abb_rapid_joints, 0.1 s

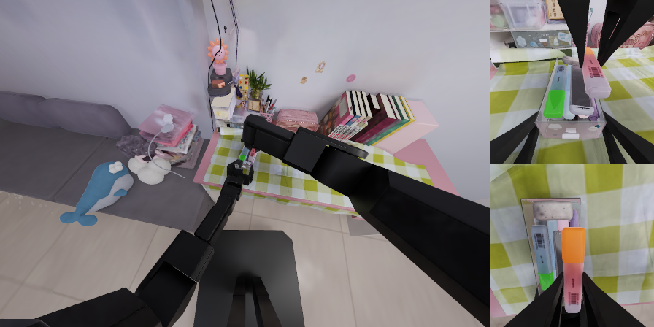R joints -49 2 70 -64 -62 -74 69, 595 -14 83, 8 -2 -100, -32 -95 -1, 22. L joints -1 -1 -25 76 2 7 1, 543 30 35, 92 -30 -25, -31 -95 0, 71. Torso joints 39. Base. Camera 216 25 598, 51 0 -86, 1 -100 0
T_ROB_R: MoveAbsJ [-49.1,1.6,69.7,-63.8,-62.4,-74.5,68.6], vmax, fine, tool0;
T_ROB_R: g_MoveTo 21.6;
T_ROB_L: MoveAbsJ [-0.9,-0.9,-25.4,76.1,2.3,7.2,0.5], vmax, fine, tool0;
T_ROB_L: g_MoveTo 71.4;
Set_torso [39.4];
Set_base [0.0,0.0,0.0];

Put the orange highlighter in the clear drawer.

T_ROB_R: MoveAbsJ [-49.1,-0.7,69.7,-61.2,-62.4,-73.9,67.5], vmax, fine, tool0;
T_ROB_R: g_MoveTo 0.0;
T_ROB_L: g_MoveTo 59.9;
